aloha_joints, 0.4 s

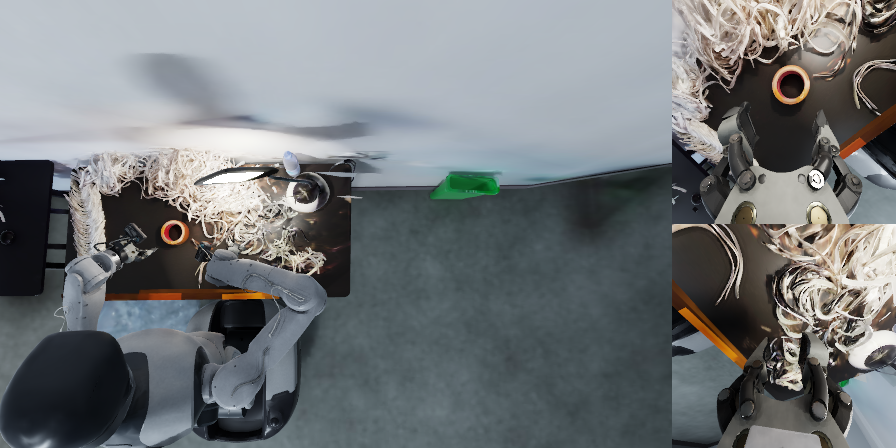R joints 4 -47 -23 -115 -22 12 62, 357 -121 130, 21 10 -97, 92 -36 17, 40. L joints 82 -67 -84 -121 61 -31 -79, 406 202 181, 47 -30 -83, -73 -67 -17, 80. Camera 320 -509 1501, 10 0 -99, -2 -100 0
[1.430, -1.162, -1.466, -2.107, 1.058, -0.537, -1.382, 0.67, 0.063, -0.829, -0.398, -2.006, -0.390, 0.203, 1.073, 0.33]

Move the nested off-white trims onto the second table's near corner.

[1.303, -1.100, -1.227, -2.058, 1.036, -0.500, -1.449, 0.55, 0.063, -0.565, -0.398, -2.094, -0.454, 0.210, 0.997, 0.33]
